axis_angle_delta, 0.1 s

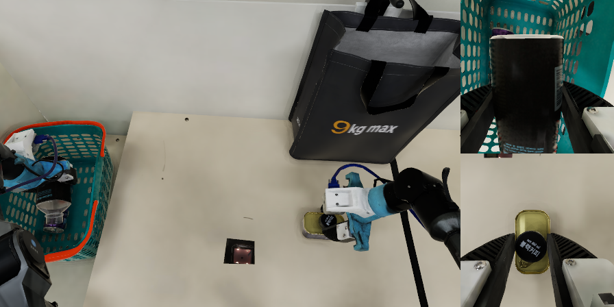R 308 -166 229, 4 40 -92, 100 0 4, 39. L 364 505 212, 21 -7 -98, 26 -96 12, 65. Camera 46 59 974, 50 2 -87, 6 -100 2

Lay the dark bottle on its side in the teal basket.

right gripper: 0.0
left position: 1.2 1.6 -3.8; rotation: 0.22 0.56 -0.80 4.5; gripper: 2.5
